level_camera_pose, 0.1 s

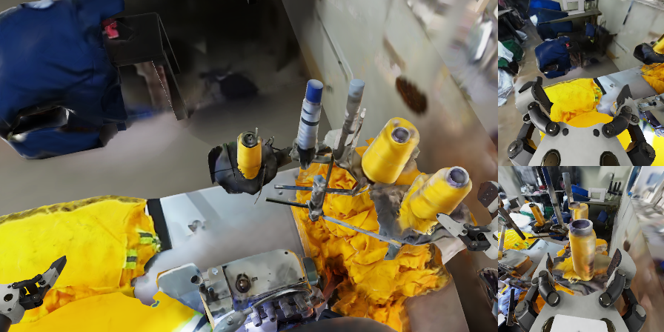R 388 690 316, -54 8 84, 84 0 54, 106. L -377 679 211, 6 26 96, 100 2 -6, 121. Camera 1061, 0 87 49, 100 0 0
R597672329446508584584500554106 L406670303506526596600502494121

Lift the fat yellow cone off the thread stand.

R595673332446507584584500554105
